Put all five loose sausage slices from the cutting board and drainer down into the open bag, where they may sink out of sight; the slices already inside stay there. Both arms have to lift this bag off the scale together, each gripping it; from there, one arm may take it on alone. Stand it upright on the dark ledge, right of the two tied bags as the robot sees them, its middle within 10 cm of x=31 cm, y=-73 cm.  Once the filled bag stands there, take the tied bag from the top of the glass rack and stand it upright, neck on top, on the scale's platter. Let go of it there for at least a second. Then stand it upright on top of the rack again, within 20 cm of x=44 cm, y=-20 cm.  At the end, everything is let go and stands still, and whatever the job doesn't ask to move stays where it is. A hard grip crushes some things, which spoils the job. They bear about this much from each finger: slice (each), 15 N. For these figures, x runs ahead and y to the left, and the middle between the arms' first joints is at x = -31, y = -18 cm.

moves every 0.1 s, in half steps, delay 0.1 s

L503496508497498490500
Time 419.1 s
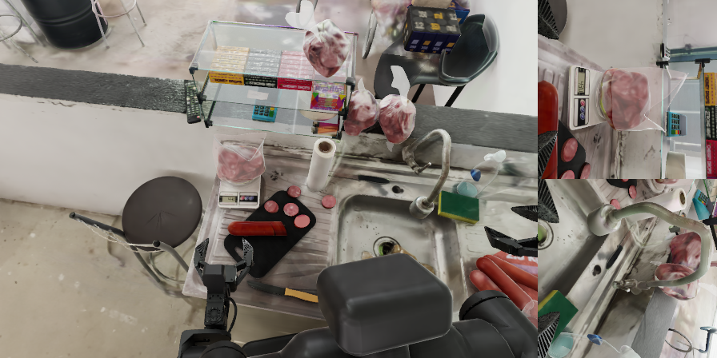C561 R638690325460560569587499550095e639700227 L470724329501527596600501499095e475699181

L503492516495494480500
L504476528494490468493e495534540
L506470536491488458493e496544558
L505466542493490458490
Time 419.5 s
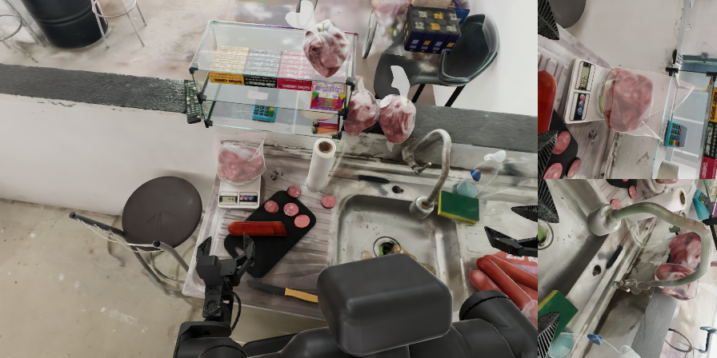C561 R638690325460560569587499550095e639700227 L472723332502533594598481505093e477704186

L501462546493488456493
L499462546493486454491
L497456548497484452493e496538588
L499470546493486454491e477526578
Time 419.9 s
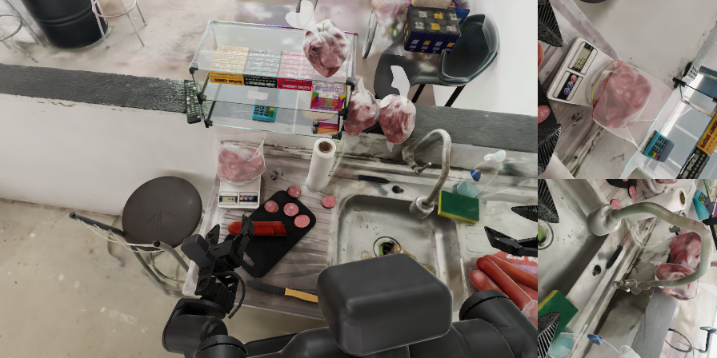C561 R638690325460560569587499550095e639700227 L475717340507538592585449515083e482715204

L503478546489488455493
L515482549483488459490
L528490552475488462493e486516597
L547502549464492478492e471508608
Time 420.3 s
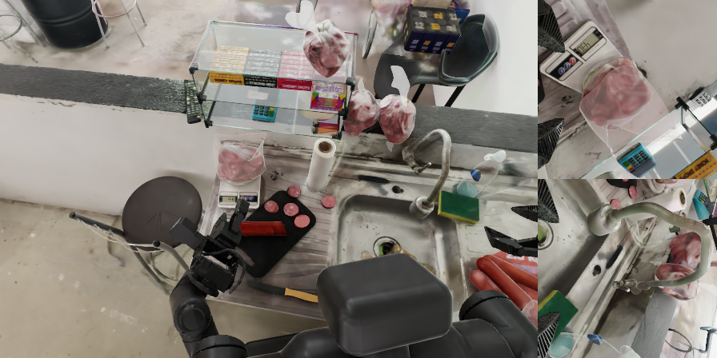C561 R638690325460560569587499550095e639700227 L477715348511547588562428531073e480719221

L555516542456498495495
L562516534456506509500
L558520528459510517500e343454605
L556522522461512523500e213372619
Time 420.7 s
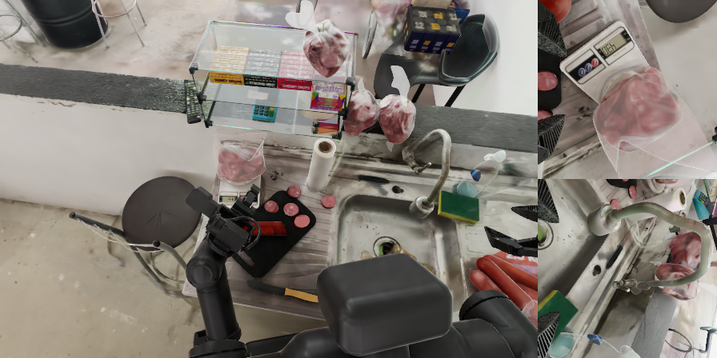C561 R638690325460560569587499550095e639700227 L487719355510572569559440554067e473717244

L540550505450512535500e216296659
L530568496443512544500e306258691
L504578496439506550500e393236702
L482580503439502554500e470262688
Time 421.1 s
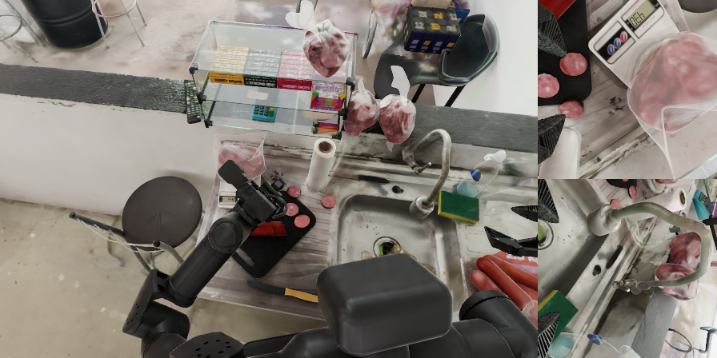C561 R638690325460560569587499550095e639700227 L504722356511586549571458556067e441695267

L471576514442500558500e533290670
L459570523461496547500e550358617
L468560530484498529500e544430561
L483536515495500512500
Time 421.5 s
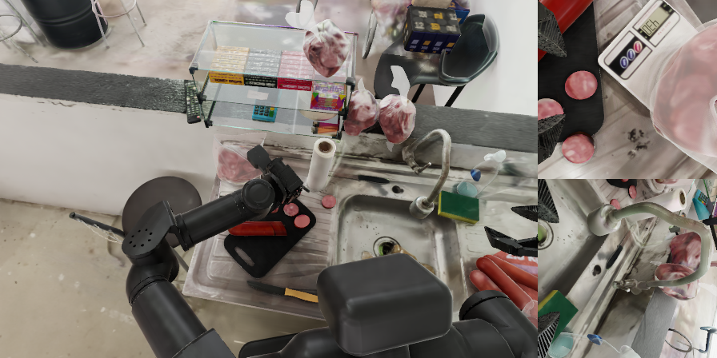C561 R638690325460560569587499550095e639700227 L504737357489597521579496562067e442667292

L496512500
hold
hold
hold
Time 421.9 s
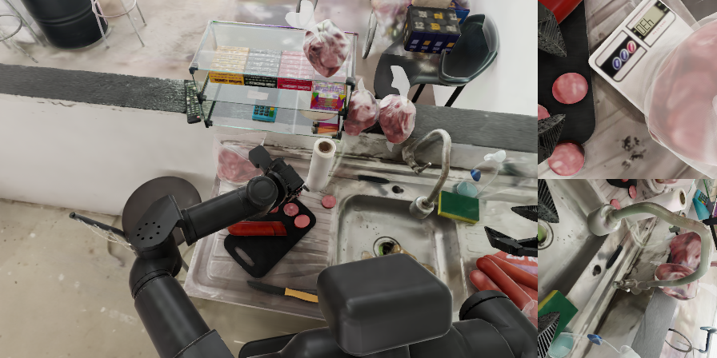C561 R638690325460560569587499550095e639700227 L503741358485597519579500562067e445665294

hold
L500506500
L502512502
L502512502
L502512500e505472512
L502514500e505466514
L496504504
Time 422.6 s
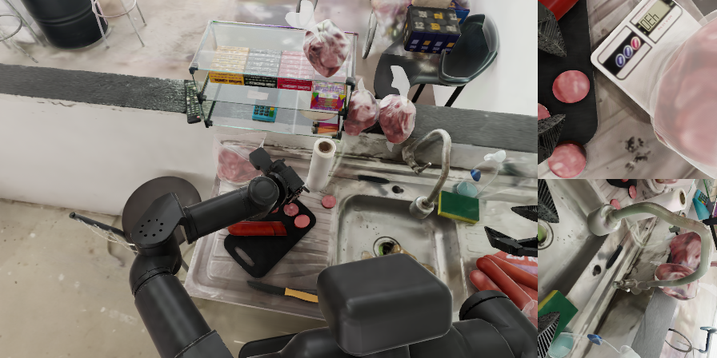C561 R638690325460560569587499550095e639700227 L504743358486597518579500562067e445664295

L498508502
L500514502
L500512502e507476510
L502512500e509472511
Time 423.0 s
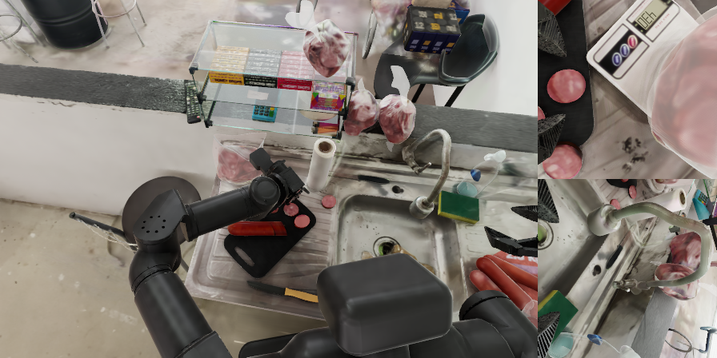C561 R638690325460560569587499550095e639700227 L504745358486597519579500562067e446661296

L496506506
L498508502
L498512500
L500516498
